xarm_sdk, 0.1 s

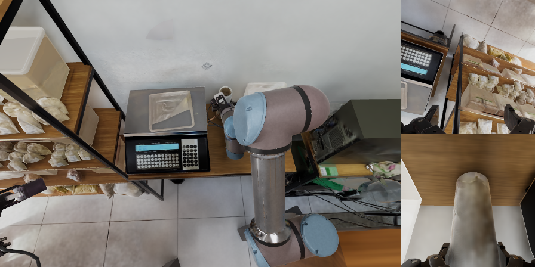R 654 -326 127, 76 -28 -59, 35 94 0, 65. L 381 365 536, 48 1 -88, 1 100 2, 87. Camera 144 19 1018, 40 -17 -90, -39 -92 0
right.set_servo_cartesian([653.9, -325.8, 127.3, 180.0, 53.7, 159.8])
right.set_gripper_position(626)
left.set_servo_cartesian([381.5, 364.6, 535.8, 179.0, 28.9, 179.2])
left.set_gripper_position(848)

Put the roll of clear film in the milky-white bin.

right.set_servo_cartesian([654.9, -326.1, 179.1, 181.3, 52.5, 161.8])
right.set_gripper_position(237)
left.set_gripper_position(849)
